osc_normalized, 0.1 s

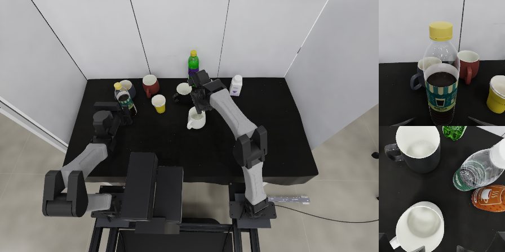R 427 -104 126, 43 9 -90, 35 -93 8, 46. L 421 296 126, 96 -2 -27, -2 -100 0, 74. Camera -95 -45 934, 48 2 -88, 1 -100 -2

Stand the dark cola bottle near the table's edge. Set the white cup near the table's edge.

[0.014, 0.007, -0.044, -0.001, -0.003, 0.007, -0.24, 0.063, 0.001, -0.010, 0.000, 0.000, 0.000, -1.00]
